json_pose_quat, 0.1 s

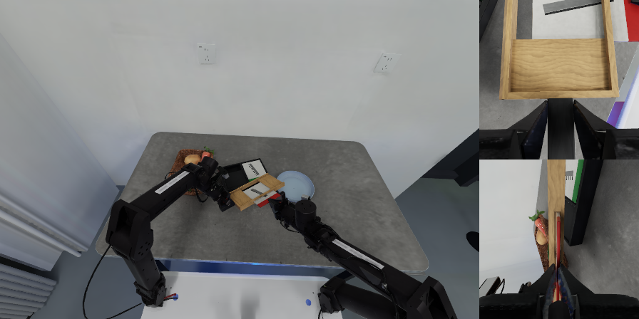R 303 -100 173, 75 53 -40, -33 -22 -92, 3. L 308 61 146, 0 -61 -79, -76 -52 40, 26. Camera -97 34 851, 67 -1 -74, 2 -100 3
{"right": {"position": [0.303, -0.100, 0.173], "rotation": [0.489, -0.739, 0.390, -0.249], "gripper": 0.003}, "left": {"position": [0.308, 0.061, 0.146], "rotation": [0.294, 0.860, -0.394, 0.136], "gripper": 0.026}}

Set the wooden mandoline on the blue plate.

{"right": {"position": [0.313, -0.092, 0.170], "rotation": [0.492, -0.740, 0.386, -0.249], "gripper": 0.000}, "left": {"position": [0.295, 0.047, 0.156], "rotation": [0.337, 0.832, -0.420, 0.132], "gripper": 0.000}}
